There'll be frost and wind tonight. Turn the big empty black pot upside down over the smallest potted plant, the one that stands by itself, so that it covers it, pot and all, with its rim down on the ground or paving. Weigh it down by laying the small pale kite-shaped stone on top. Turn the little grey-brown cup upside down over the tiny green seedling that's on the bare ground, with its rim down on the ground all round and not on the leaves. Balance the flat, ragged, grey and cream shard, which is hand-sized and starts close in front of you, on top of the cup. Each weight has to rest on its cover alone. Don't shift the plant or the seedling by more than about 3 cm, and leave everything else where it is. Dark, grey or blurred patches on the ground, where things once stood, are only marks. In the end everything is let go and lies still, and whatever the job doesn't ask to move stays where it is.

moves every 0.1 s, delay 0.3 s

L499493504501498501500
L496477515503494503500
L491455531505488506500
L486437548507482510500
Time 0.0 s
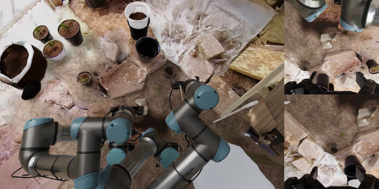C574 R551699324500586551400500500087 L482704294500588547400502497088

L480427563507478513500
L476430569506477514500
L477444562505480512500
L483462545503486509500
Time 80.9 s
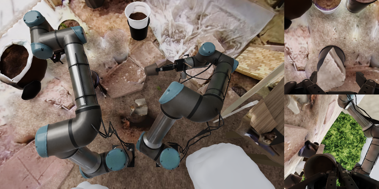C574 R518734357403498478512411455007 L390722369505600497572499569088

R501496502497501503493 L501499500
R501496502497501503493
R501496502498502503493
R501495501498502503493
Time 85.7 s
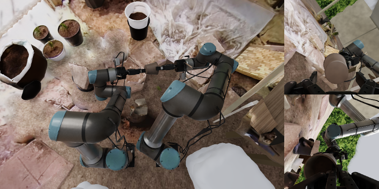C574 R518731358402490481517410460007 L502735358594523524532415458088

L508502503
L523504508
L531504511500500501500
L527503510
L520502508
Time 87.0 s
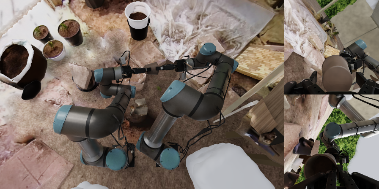C574 R518731358402490481517410460007 L510736360594524524532415458088

L500500500500500500460
hold
L500500500500500500460
L500500499500500500460
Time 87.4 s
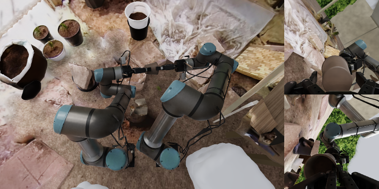C574 R518731358402490481517410460007 L510736361594524524532415458082

L500500499500500500460
L500500499500500500460
hold
hold
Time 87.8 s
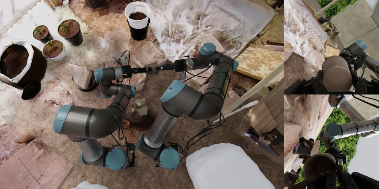C574 R519731358402490481517410460007 L510736361594524524532415458066

R501500500500500500523
R501500500500500500523
R501500500500500500523
R501500501500500500523
R507500502500500500516
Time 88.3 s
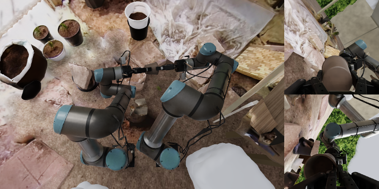C574 R519731358402490481517410460007 L510736361594524524532415458066

R513501503
R518502504
R522502504
R522503504
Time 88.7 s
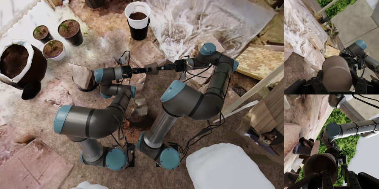C574 R519731358402490481517410460030 L510736360594524524532415458066

R520490495503499492500
R518477486506498485500
R512465478510497478500
R507455472512496473500
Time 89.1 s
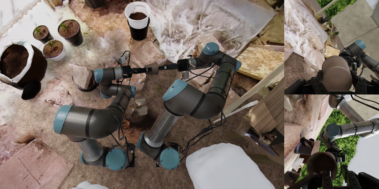C574 R524731359402490481517410460030 L510736360594524524532415458066

R503451468513496470500
R500449466514496469500
R499448465514496469500
R498448465514496469500
